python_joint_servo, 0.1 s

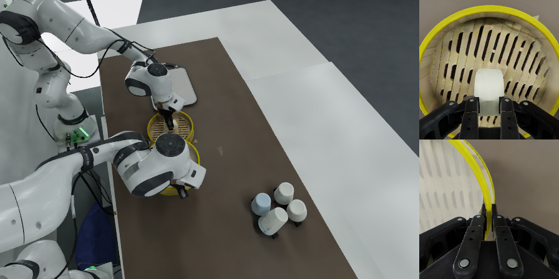R joints 13 -19 8 -139 10 123 12, 406 -213 176, -1 12 -99, 9 -99 -12, 9. L joints -21 1 -14 -133 1 136 -31, 443 151 67, 0 0 -100, 0 -100 0, 25. Camera 396 -576 1003, 18 53 -83, 95 -32 0
right.servo_j([0.223, -0.333, 0.144, -2.428, 0.167, 2.144, 0.208])
right.gripper.move(0.009)
left.servo_j([-0.361, 0.020, -0.248, -2.324, 0.015, 2.377, -0.549])
left.gripper.move(0.025)

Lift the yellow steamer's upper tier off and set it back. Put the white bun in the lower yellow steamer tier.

right.gripper.move(0.000)
left.servo_j([-0.361, 0.076, -0.248, -2.331, 0.032, 2.433, -0.561])
left.gripper.move(0.007)
